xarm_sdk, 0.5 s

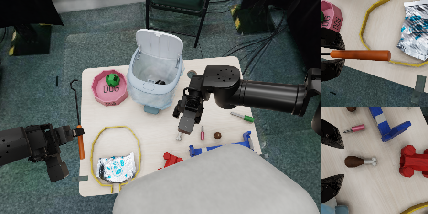R 361 -92 79, -13 6 -99, 40 92 0, 55. L 339 344 113, 27 -12 -96, -19 97 -18, 18. Camera 153 33 914, 31 -3 -95, -9 -100 0
right.set_servo_cartesian([361.3, -92.2, 79.4, 179.9, -8.0, 156.6])
right.set_gripper_position(504)
left.set_servo_cartesian([339.0, 344.4, 112.9, -169.6, 13.6, -166.3])
left.set_gripper_position(163)

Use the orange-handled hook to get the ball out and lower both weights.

right.set_servo_cartesian([361.2, -91.9, 79.4, 179.9, -8.0, 156.6])
right.set_gripper_position(491)
left.set_servo_cartesian([313.1, 361.2, 62.3, -177.4, 18.3, -177.0])
left.set_gripper_position(0)
